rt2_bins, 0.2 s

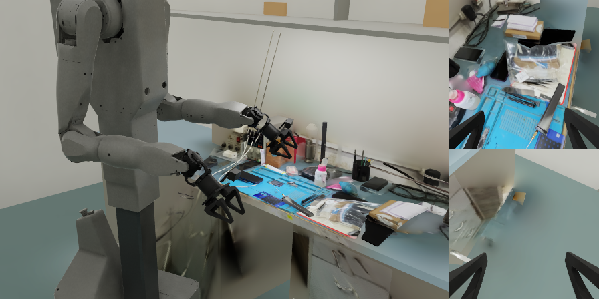R 593 -297 226, 78 -8 -62, 0 -99 13, 89. L 592 289 234, 78 9 -61, -1 -99 -16, 89. Base. Camera 1071 -1416 879, -39 85 -34, 91 42 0

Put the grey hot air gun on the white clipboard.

0 128 128 128 128 128 128 3 128 128 128 128 128 128 3 136 127 128
